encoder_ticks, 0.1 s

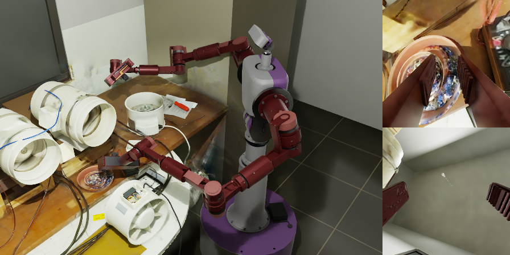R joints -23 69 52 -35 -14 -98 -47, 649 -187 396, -20 82 53, -75 -48 46, 92. L joints 16 64 -14 -73 -83 45 37, 723 149 71, 44 -59 -68, -90 -30 -32, 23. Camera 503 1560 1235, -9 -82 -56, -99 11 0
1786,2834,2642,1649,1884,935,1508,92,2234,2771,1890,1212,1109,2559,2472,23

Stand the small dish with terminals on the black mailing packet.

1786,2834,2642,1649,1884,935,1508,92,2250,2792,1897,1270,1083,2534,2528,23
